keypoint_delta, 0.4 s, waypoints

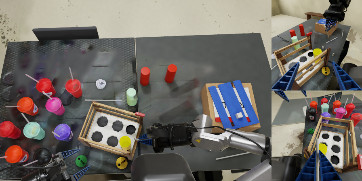R 16 1029 194, -83 56 -1, -1 1 100, 6. L -222 991 109, 78 34 53, 56 0 -83, 75. Camera 1308, -1 92 38, 100 1 0

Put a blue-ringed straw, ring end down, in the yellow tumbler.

R438483518460389515461389503 L500500500503500496498500504
